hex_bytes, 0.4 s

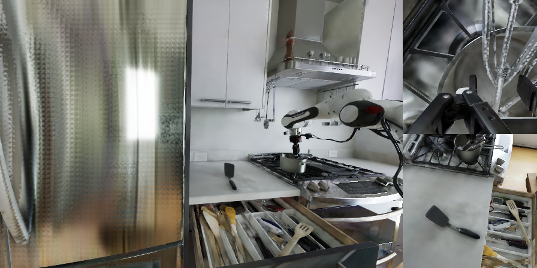R 710 243 977, 11 99 -9, -66 0 -75, 50. Camera 380, 0 9 100, 100 -3 0

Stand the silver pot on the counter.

8017FC7D97FD7ED8006EF
